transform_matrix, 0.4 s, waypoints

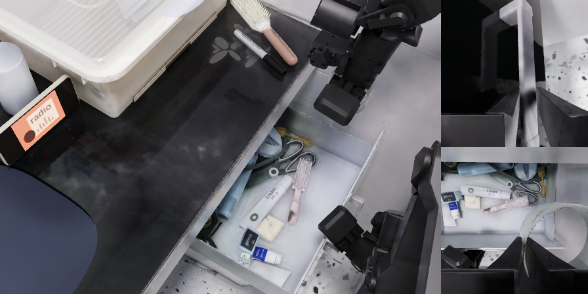R 266 -196 364, 19 -2 -98, 0 -100 2, 1. L 157 -95 108, 52 -49 -70, -80 2 -60, 13. Camera 142 396 1053, 30 -47 -83, -85 -53 0
right matrix: 0.982 -0.004 0.188 0.266 0.000 -1.000 -0.019 -0.196 0.188 0.019 -0.982 0.364; gripper: 0.001
left matrix: -0.310 -0.796 0.520 0.157 -0.869 0.016 -0.494 -0.095 0.385 -0.605 -0.697 0.108; gripper: 0.013

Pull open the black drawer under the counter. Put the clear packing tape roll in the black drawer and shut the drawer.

right matrix: 0.985 -0.003 0.171 0.264 0.000 -1.000 -0.018 -0.196 0.171 0.018 -0.985 0.203; gripper: 0.000
left matrix: -0.310 -0.796 0.519 0.157 -0.870 0.018 -0.492 -0.095 0.383 -0.605 -0.698 0.108; gripper: 0.000
